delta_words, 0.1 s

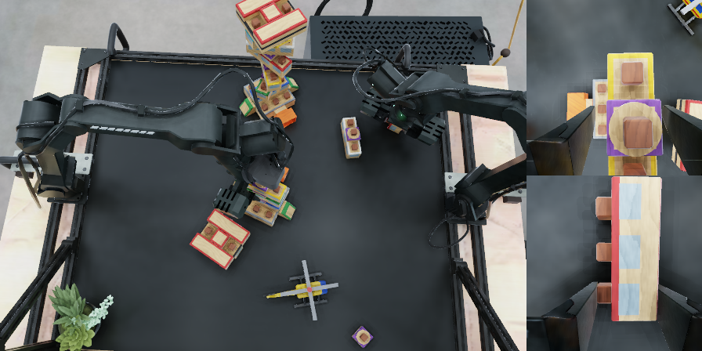R 324 938 411, 13 97 22, 87 -1 -49, 43. L -5 814 218, 38 91 -19, -44 0 -90, 57. Camera 959, 0 96 28, 100 0 0

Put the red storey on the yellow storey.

R left 2 up 11 near 3 tipaway 0 close 43 L tipaway 0 open 1
